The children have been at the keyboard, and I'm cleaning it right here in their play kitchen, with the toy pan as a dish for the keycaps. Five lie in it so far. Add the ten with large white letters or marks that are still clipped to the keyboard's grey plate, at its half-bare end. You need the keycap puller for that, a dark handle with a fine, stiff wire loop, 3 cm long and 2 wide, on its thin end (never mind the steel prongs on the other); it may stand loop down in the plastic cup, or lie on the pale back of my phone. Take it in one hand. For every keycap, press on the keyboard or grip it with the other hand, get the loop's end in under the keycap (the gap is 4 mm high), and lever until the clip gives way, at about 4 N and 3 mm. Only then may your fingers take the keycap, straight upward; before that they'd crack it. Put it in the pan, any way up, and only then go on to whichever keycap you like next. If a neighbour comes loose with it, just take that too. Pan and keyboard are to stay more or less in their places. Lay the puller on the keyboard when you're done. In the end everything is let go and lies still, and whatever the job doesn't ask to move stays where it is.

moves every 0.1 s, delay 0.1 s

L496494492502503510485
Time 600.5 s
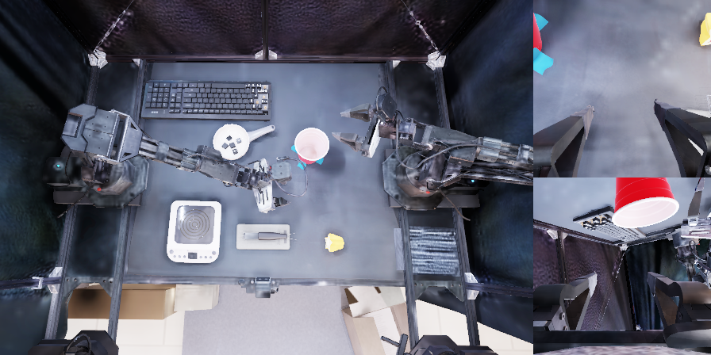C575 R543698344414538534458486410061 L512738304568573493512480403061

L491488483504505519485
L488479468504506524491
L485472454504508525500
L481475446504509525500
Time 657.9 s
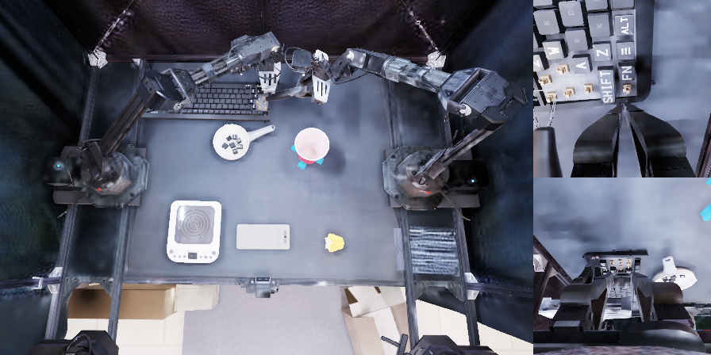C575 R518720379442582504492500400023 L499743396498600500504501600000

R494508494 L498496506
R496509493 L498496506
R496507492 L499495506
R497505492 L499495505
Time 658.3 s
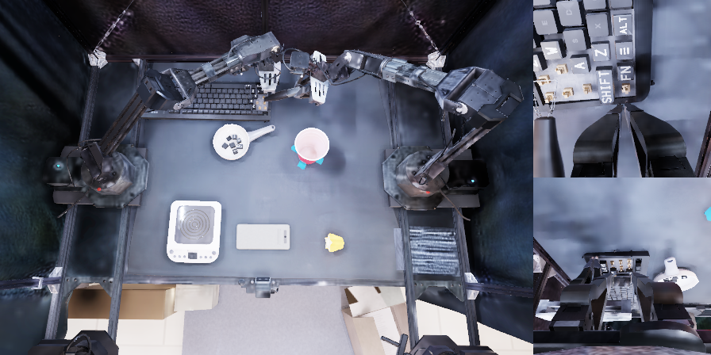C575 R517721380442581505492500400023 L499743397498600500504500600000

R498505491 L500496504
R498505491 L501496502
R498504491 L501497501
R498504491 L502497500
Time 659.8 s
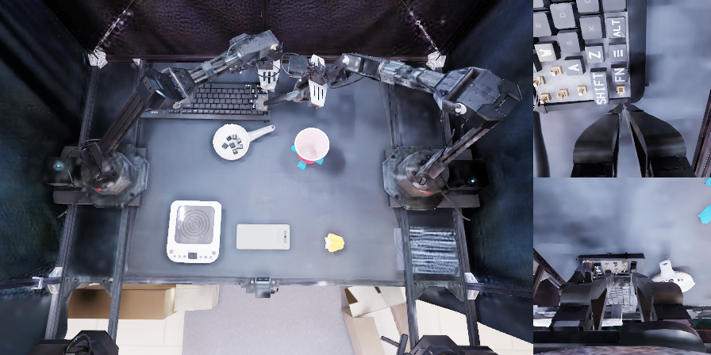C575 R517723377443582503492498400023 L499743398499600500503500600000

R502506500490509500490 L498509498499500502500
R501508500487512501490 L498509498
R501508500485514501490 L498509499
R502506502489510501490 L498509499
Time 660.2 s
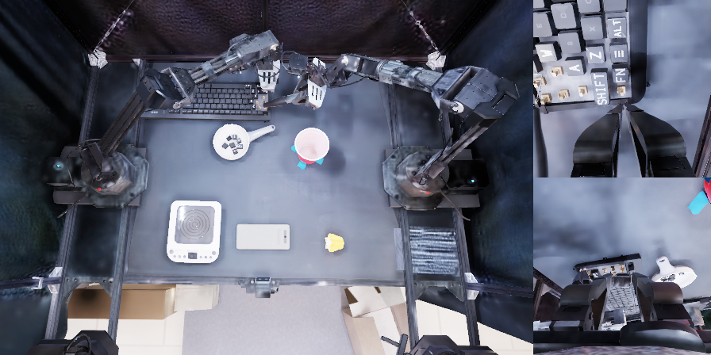C575 R516725376442582499482486403023 L499743398499600500503500600000

R502505503495505500490 L498509499
R501503505 L498509499
R501501506501501500490 L498509499
R501501508509493500490 L499508499
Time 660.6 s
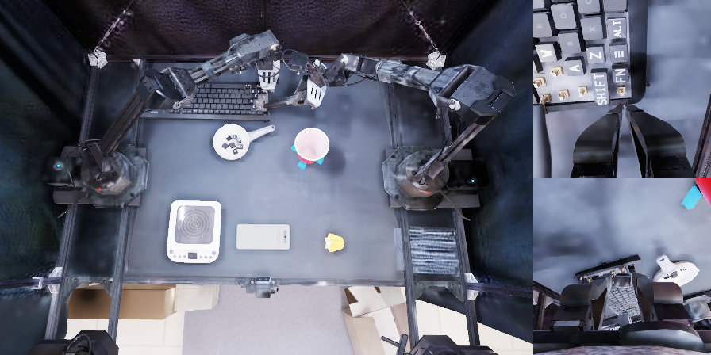C575 R517726376442582497477480405023 L499743398499600500503500600000

R501502511516485499490 L499506500
R501502510516484499490 L500503500
R501501508514487499490 L500503500
R500501506508492500490 L500502500
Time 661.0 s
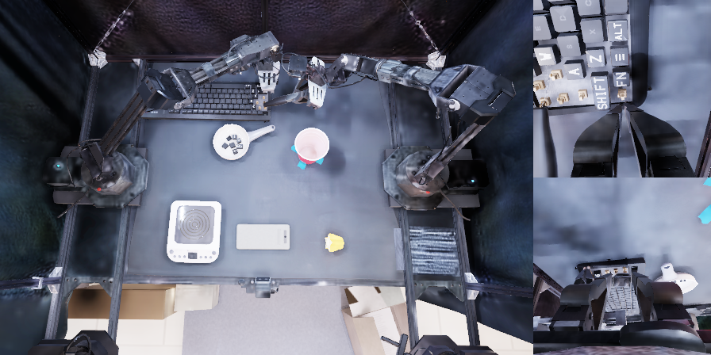C575 R517727378443582501493497400023 L499744397498600499503501600000

R501501504504497500490 L500502500
R501501502 L500502500
R501500502 L499503499
L500502499
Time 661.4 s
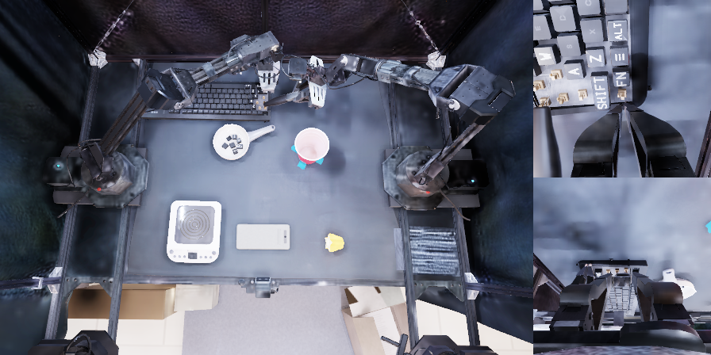C575 R517727379443582502497500400023 L499744397497600499503501600000

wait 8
R498500499500501499490
R496501498500503499490
R495500498
R496500499
R497499498495507500490
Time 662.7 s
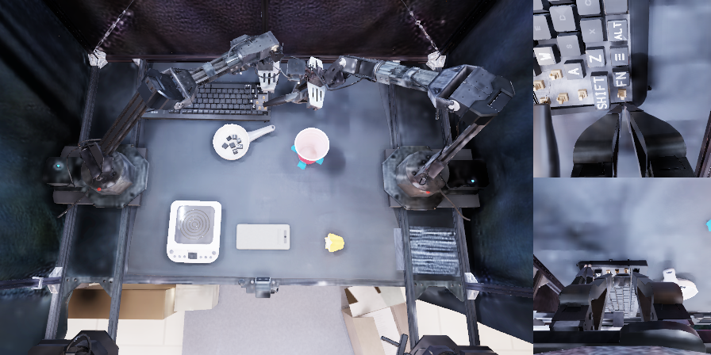C575 R516727378444582503495500400023 L499744397497600499503501600000

R498499496490512501490
R497499495487515501490
R497498495485516502490
R498498495484517502490
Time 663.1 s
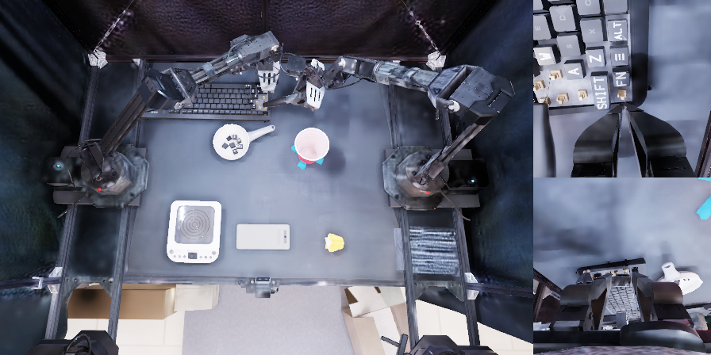C575 R516727377444583501481489402023 L499744397497600499503501600000

R497497495484518502490
R497498497490512501490
R498498500496506501490
R499499502
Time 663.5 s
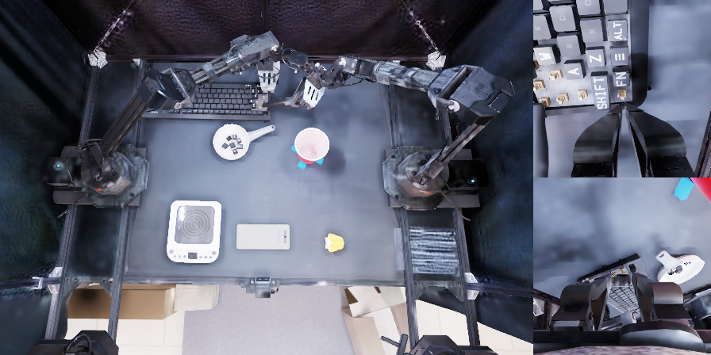C575 R516727375443582498466474409023 L499744397497600499503501600000

R499499502
R499499502
R499499502
R499499501
R499499501
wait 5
R500499502 L500495501500500499500
R501499502500500500490 L502488502501500498500
R501499502 L503480502502500497500
R500499502 L505472503503500495500
R500499502 L499467494502499496522
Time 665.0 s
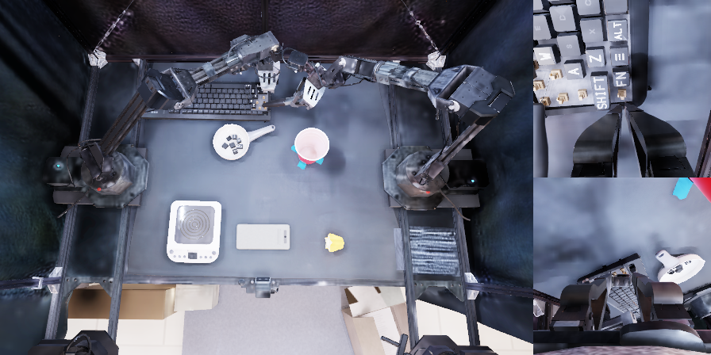C575 R516727375443582498466474410023 L499744398498600499503501600000

R500499502 L493461486501499498522
R500499502 L483464472501500499516
R500499502 L478470458500501499500
R501500502 L478479455
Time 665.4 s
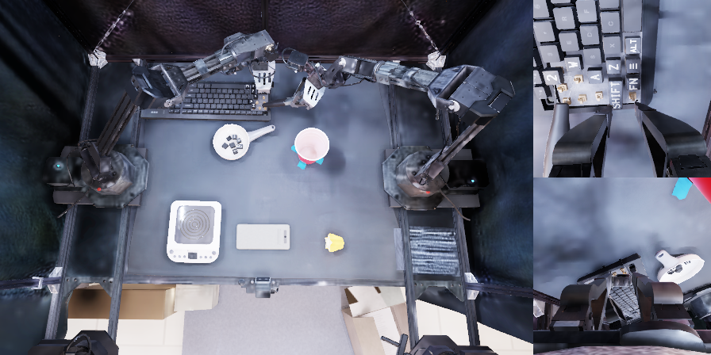C575 R516727375443582498466473410023 L494739393497600499502501600021

R501500502 L478487457
R500500502 L484498469
R500500502 L490504480
R500499502 L496504489
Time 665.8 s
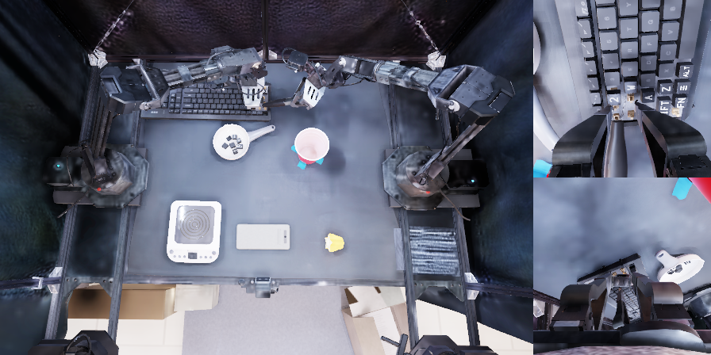C575 R516727375443582497466473410023 L487739380497600500503501600021

R500499502 L499501495
R500499502 L500502494
R500499502 L500503495
L500503495
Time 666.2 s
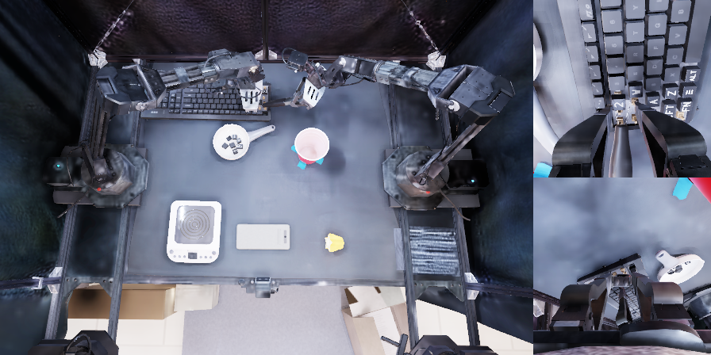C575 R516727375443582497466473410023 L486740380499600501503499600021

L500502495
L500502495
L500502495
L500502495
L500502495
L500502494
L500502495
L500502495
L500502495
L500502495
L500502495
L500502495
L500502495
L501498495
L502493495500500499500
L500494494
L499494494499500501500
L499495493
L499496494
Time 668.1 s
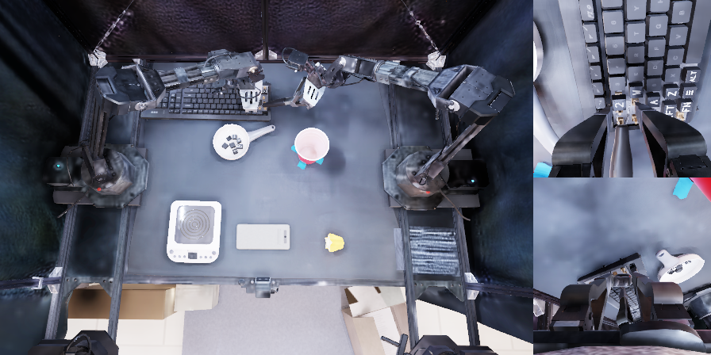C575 R516726375443582498466474410023 L486739379499600501502500600021

R500501498 L502499496
R499501496 L503501496
R499501496 L502503496
R499501496 L502503496
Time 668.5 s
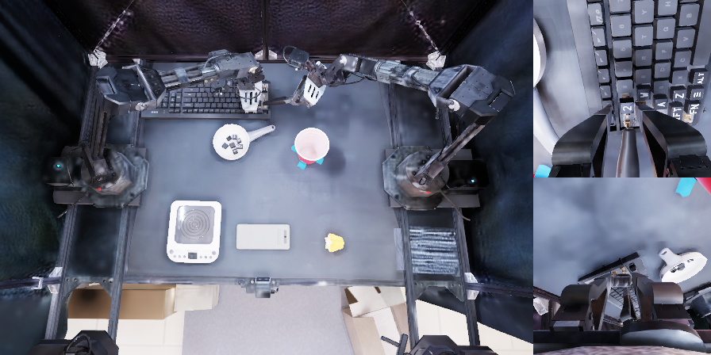C575 R516726376442582498465474410023 L486740379498600500502500600021

R499501496 L501501496
R499501496 L501500495
R500501497 L501499495
R499501497 L501499495
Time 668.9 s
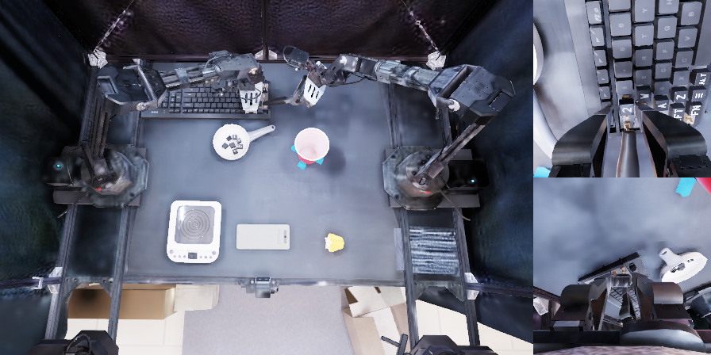C575 R516726376443582498465474410023 L486741379498600500502500600021

R500501497 L500499496
R500501497 L500499496
R500501497 L501499496
R500501498 L501498496
R500501498 L501498497
R500501498 L501498498
L501498498
L501498498
L501497499
L501498499
L501498499
L501498500
L501498500
L501498500
L502496499
L502494497500501499500
L502496498500501499486
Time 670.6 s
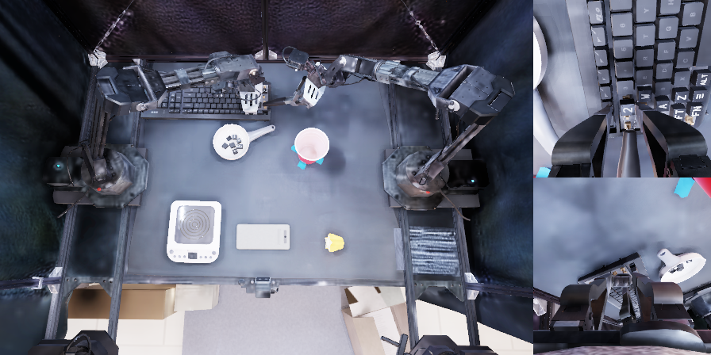C575 R516726375443582498465473410023 L486741378498600500502500600022

L502496498500501499486
L501497499500501499492
R501500502 L502497498500501499494
R501500502 L502498499500501499494
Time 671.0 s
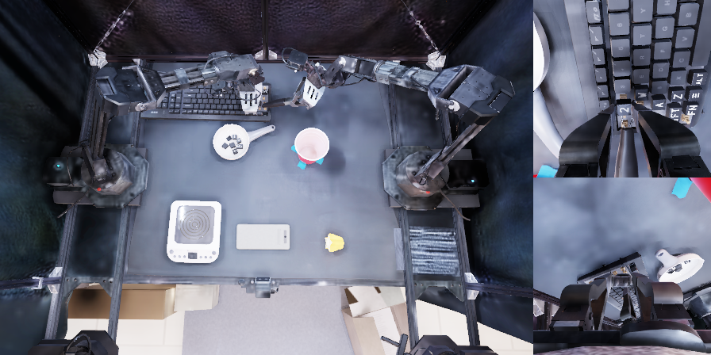C575 R515726375443582497466473410023 L486740378499600500502500600014

R501500502 L501500499500501500494
R501500502 L502487500501500498490
L503474501503500496490
L503476501502500496490
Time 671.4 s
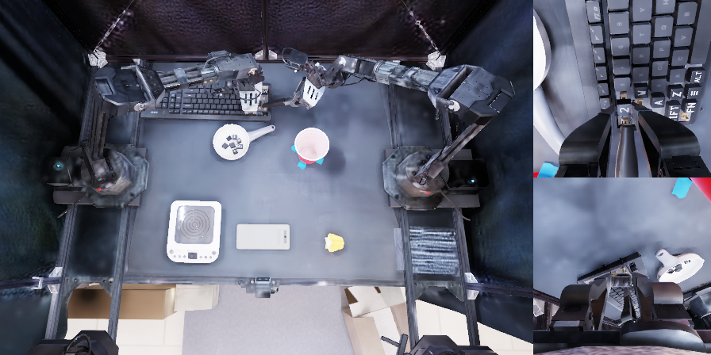C575 R515726375443582497466473410023 L486738377500600500503500600014

L500487503
L496498509
L495500511
L495500511
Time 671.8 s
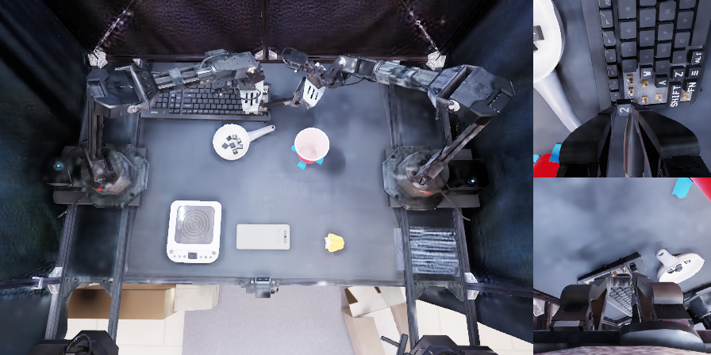C575 R515726375443582497466473410023 L488733375503600501505499600014

L495500511
L496500510
L496500509
L498501505
hold
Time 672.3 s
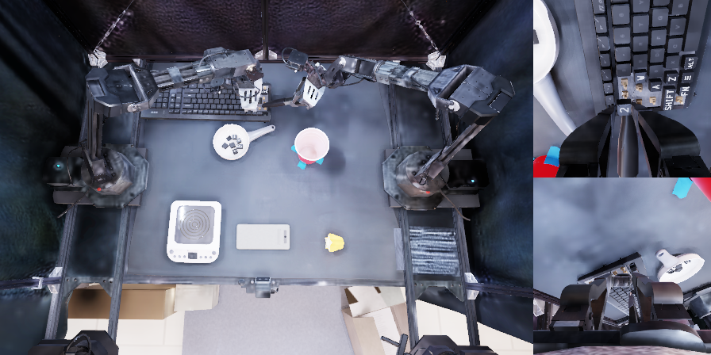C575 R515726375443582498466473410023 L487733377503600501503499600014

hold
hold
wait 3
L495494490
L489488479500500501490
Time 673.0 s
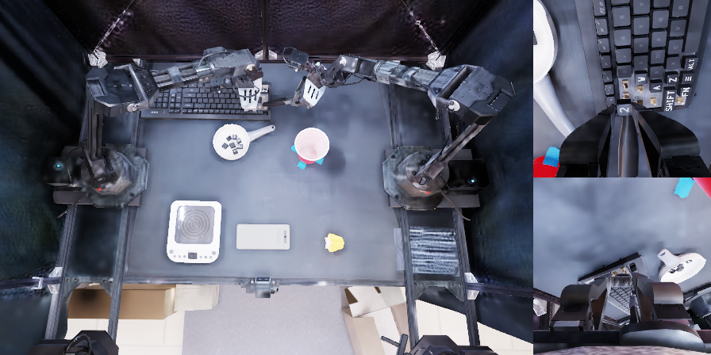C575 R516726375443582498465473410023 L486733377502600501503498600014

L480486464
L476488452499501502490
L472493446
L470498445499501502490
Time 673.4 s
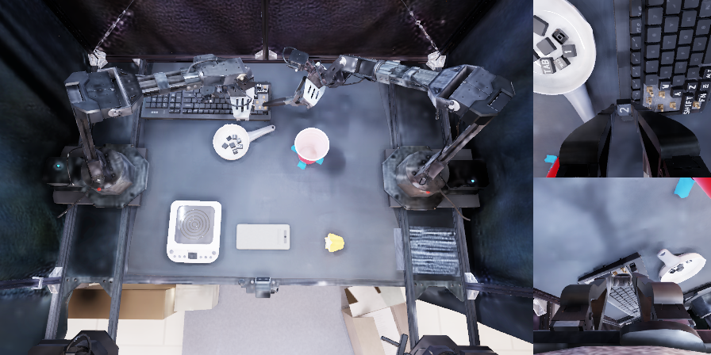C575 R516726375443582498465473410023 L479729364501600501502499600014

L469507446
L469514447499501502490
L474525456
L478534465
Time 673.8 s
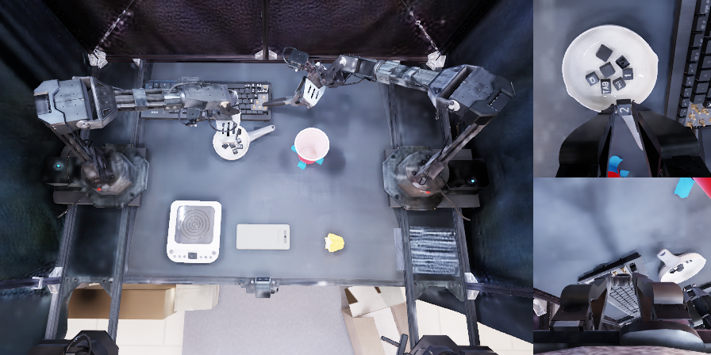C575 R516727375443582498465473410023 L471730349501600501502499600014

L485534479
L491530488
L493524493
L493521495499500503490
